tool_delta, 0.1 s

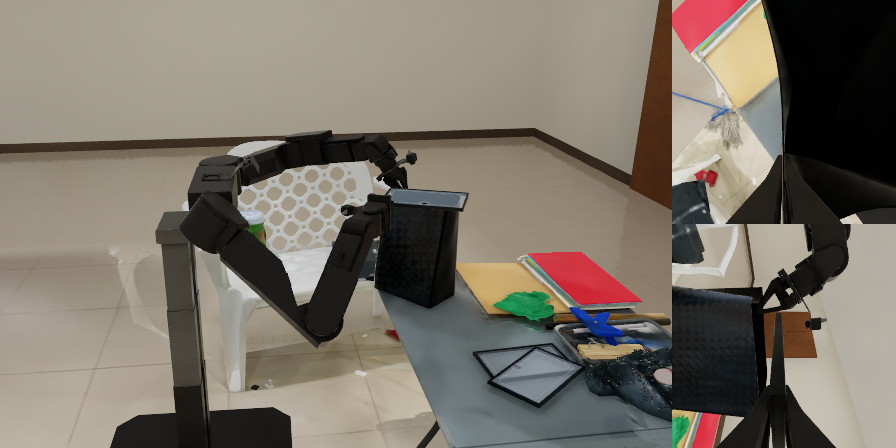R 145 588 1778, 33 0 94, -2 -100 0, 10. L 219 627 2015, 54 83 -12, -51 21 -84, 2. Base. Camera 958, 0 34 94, 100 0 0

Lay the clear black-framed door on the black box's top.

R509495527500503500490 L500500500500500500498 B500500500
